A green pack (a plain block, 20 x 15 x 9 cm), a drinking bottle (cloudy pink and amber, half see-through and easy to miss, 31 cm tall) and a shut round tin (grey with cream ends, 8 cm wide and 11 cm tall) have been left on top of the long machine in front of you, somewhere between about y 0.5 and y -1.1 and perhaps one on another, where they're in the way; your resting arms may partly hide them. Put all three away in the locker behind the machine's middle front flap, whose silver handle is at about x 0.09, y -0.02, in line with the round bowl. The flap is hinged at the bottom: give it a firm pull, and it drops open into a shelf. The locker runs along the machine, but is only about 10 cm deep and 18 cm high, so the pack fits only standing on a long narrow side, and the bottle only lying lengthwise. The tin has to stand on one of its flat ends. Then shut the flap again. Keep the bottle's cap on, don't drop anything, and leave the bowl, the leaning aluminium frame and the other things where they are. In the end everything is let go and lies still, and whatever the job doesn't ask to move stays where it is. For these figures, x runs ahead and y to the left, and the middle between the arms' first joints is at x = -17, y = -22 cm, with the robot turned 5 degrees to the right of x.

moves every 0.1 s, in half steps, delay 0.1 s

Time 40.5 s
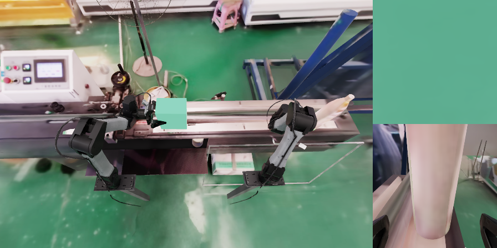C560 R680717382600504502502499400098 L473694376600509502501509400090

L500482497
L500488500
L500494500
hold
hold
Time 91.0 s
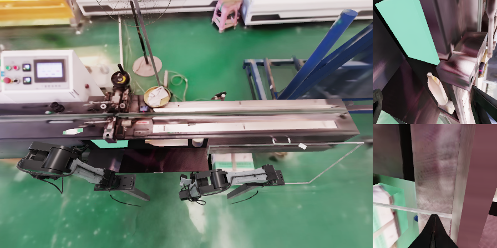C560 R514791328498542591497409542000 L358730336524562575527422556097

R456364557533502509500
R462346571536504509500
R465356566533502509500
R464366563533502509500
R470352574541502506500
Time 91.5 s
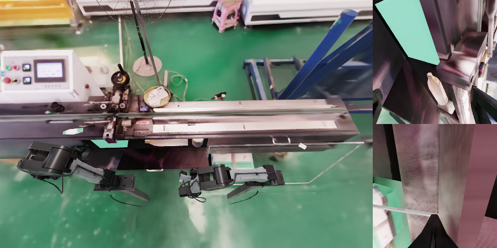C560 R514780333499539592497408539000 L358730336524562575527422556097

R472366564538502506500
R478336581544506506500
R476354571540506508500
R480364578538506506500
R483372587540506505500
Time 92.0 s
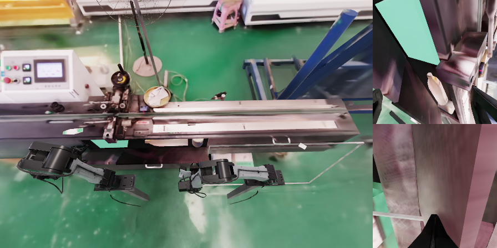C560 R513772338498535594499406535000 L358730336524562575527422556097

R487378579540508502500
R492380584538510495500
R492386586537512499500
R493392591534512496500
R498394592530514492500
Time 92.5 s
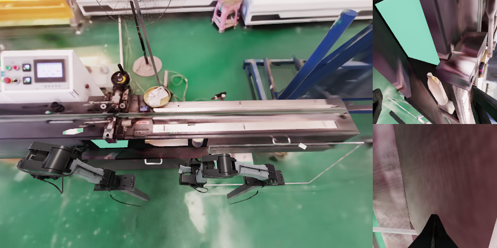C560 R511770346493530595501405530000 L358730336524562575527422556097

R500398592527514490500
R502402588524514492500
R502412579520514491500
R501420568517514491500
R501426557513512496500
